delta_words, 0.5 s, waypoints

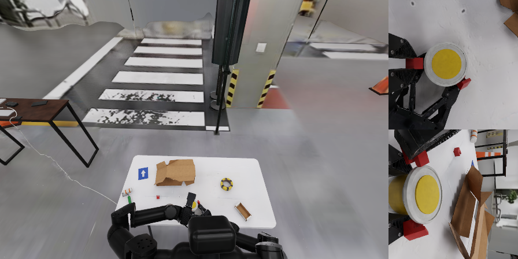R 9 1279 441, -65 30 69, 73 -1 69, 58. L -8 1227 375, 9 94 32, 96 0 -28, 18. Camera 1299, 1 71 70, 100 -2 0

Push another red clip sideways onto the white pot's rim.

R left 3 down 1 near 4 tipaway 0 close 13 L right 4 down 1 away 10 tipaway 0 close 14
